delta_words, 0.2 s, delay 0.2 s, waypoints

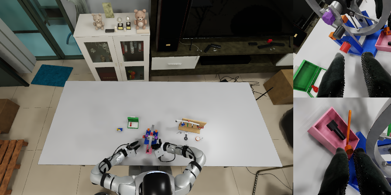R 50 1134 222, -77 61 16, -31 -60 74, 9. L -57 1079 231, 78 24 58, 35 60 -72, 21. Camera 1169, 0 87 49, 100 0 0

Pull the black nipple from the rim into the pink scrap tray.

R left 3 up 4 near 3 tipnear 1 tipleft 1 open 13 L right 0 tipaway 0 close 1
